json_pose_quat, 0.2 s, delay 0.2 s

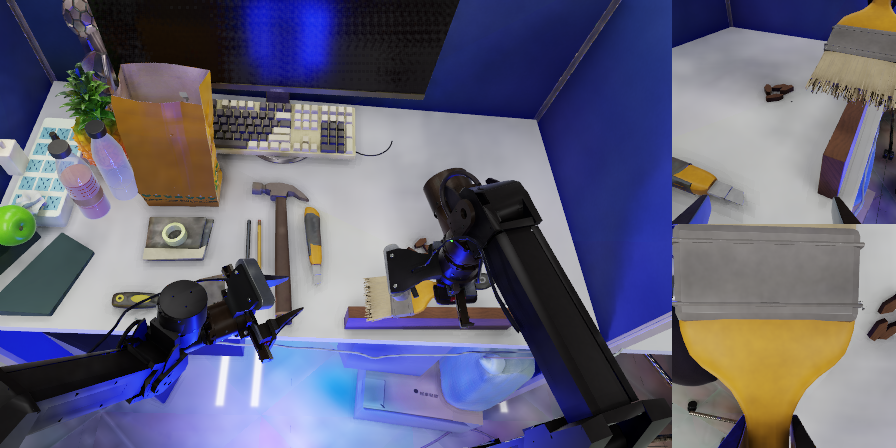R 275 -268 184, 4 -12 -99, 100 -1 4, 20. L 286 -21 126, 39 -89 -22, -91 -40 0, 57. Camera 0 -5 846, 50 -12 -86, -7 -99 10
{"right": {"position": [0.275, -0.268, 0.184], "rotation": [0.056, 0.711, 0.700, -0.026], "gripper": 0.020}, "left": {"position": [0.286, -0.021, 0.126], "rotation": [0.343, 0.654, -0.425, 0.524], "gripper": 0.057}}

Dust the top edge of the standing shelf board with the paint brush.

{"right": {"position": [0.273, -0.269, 0.185], "rotation": [0.057, 0.710, 0.701, -0.029], "gripper": 0.000}, "left": {"gripper": 0.056}}
